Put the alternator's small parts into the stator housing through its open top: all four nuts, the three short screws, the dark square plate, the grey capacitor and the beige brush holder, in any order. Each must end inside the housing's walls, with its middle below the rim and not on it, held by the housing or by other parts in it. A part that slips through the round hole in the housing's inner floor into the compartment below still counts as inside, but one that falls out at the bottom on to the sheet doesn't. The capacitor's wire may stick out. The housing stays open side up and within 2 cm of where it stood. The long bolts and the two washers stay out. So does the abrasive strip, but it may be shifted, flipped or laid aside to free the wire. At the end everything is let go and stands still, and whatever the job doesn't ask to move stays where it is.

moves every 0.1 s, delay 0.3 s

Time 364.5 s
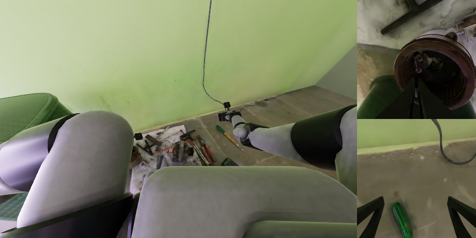C545 R601652413513567573598478503089e570576306 L413660336489599507545511411005e413554268

L501519499
L501514502
L501511502
L501510501
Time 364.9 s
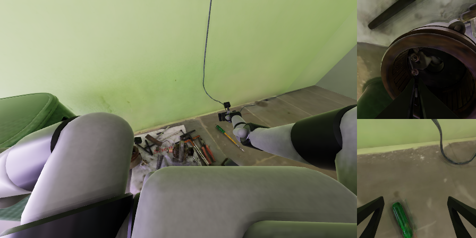C545 R601652413513567573598478503089e570576306 L412667335489599506544510411005e414558268

L501510501
L501510501
L502509501
L502508501
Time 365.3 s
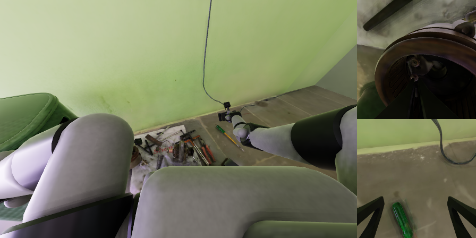C545 R601652413513567573598478503089e570576306 L412670335489599506544510411005e414561268

L501505502500501499514
L501503502500500499507
L502502501
L502502501
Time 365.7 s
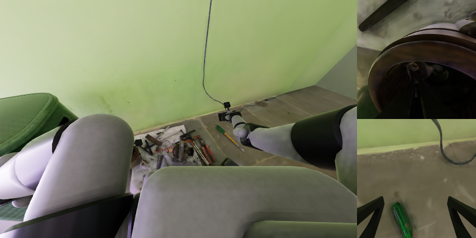C545 R601652413513567573598478503089e570576306 L411673335490599506544510411009e415563269

L502501501
L502501500
L502501500
hold
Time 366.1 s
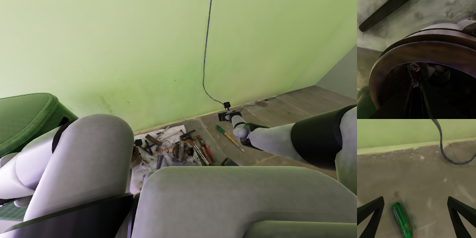C545 R601652413513567573598478503089e570576306 L411673335490599506544510411012e415561269

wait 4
L502488501
L503475501
L502461503
L498455501
L511465504500504498527
L521476508500507495527
L530492508499510491516
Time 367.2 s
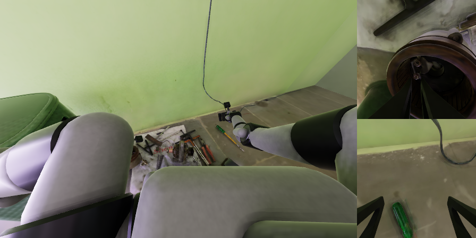C545 R601652413513567573598478503089e570576306 L415660337492599507544510411012e413555268

L537502509499511489500
L530505508499509491500
L527509510500508493500
L528513511500508493500
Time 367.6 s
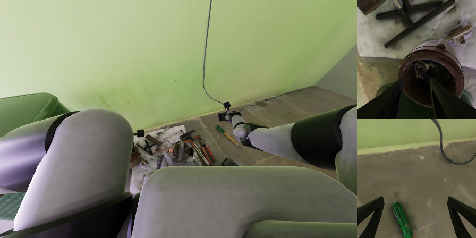C545 R601652413513567573598478503089e570576306 L426653341503600507534506406038e412550268

L531514512500508492500
L531518510500507492500
L528521510500507494500
L530523509500507494500
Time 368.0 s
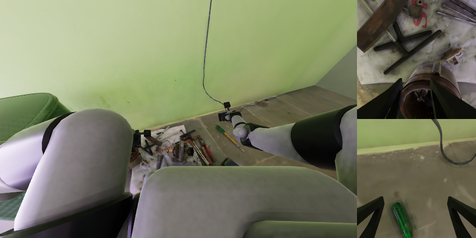C545 R601652413513567573598478503089e570576306 L437657344515599506524502403038e414556271

L531525509500506494500
L525524508500504495500
L520522506499503497500
L514514503500503498500
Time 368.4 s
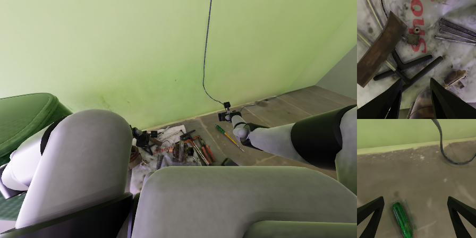C545 R601652413513567573598478503089e570576306 L448666349523597505515501401038e419566274

L509513502
L504514502
L501515501
L504510500
